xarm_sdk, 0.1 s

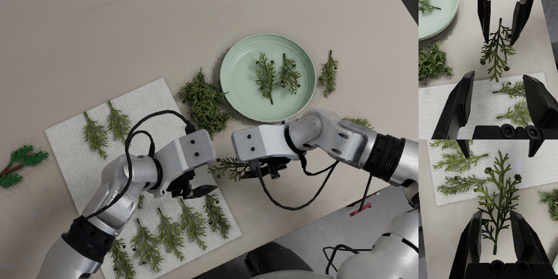R 257 -77 91, 7 66 -74, 99 -11 -1, 29. L 266 -14 117, -8 -72 -69, -99 11 0, 52. Camera 89 54 926, 27 -11 -96, -36 -93 0
right.set_servo_cartesian([257.1, -76.6, 91.5, -179.3, -41.9, 83.0])
right.set_gripper_position(299)
left.set_servo_cartesian([265.9, -14.3, 117.2, -179.8, -46.3, -96.6])
left.set_gripper_position(538)

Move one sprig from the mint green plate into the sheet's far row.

right.set_servo_cartesian([257.1, -76.6, 91.4, -179.3, -41.9, 82.8])
right.set_gripper_position(0)
left.set_servo_cartesian([263.9, -24.9, 102.6, -180.4, -45.8, -96.0])
left.set_gripper_position(551)
